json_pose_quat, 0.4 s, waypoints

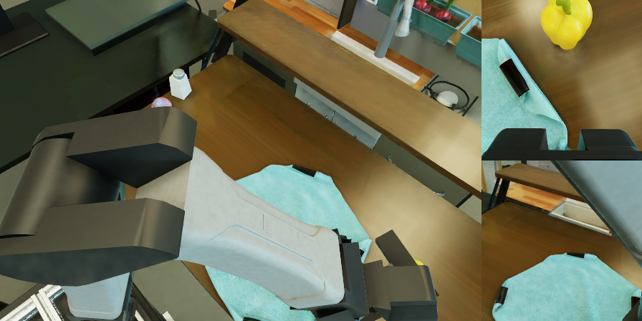R 241 -222 17, 35 -11 -93, -31 -95 -1, 6. Camera 68 -212 619, 37 41 -83, 74 -67 0
{"arm": {"position": [0.241, -0.222, 0.017], "rotation": [0.025, 0.970, -0.157, 0.184], "gripper": 0.006}}

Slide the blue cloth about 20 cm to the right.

{"arm": {"position": [0.245, -0.240, 0.021], "rotation": [0.031, 0.969, -0.157, 0.189], "gripper": 0.000}}
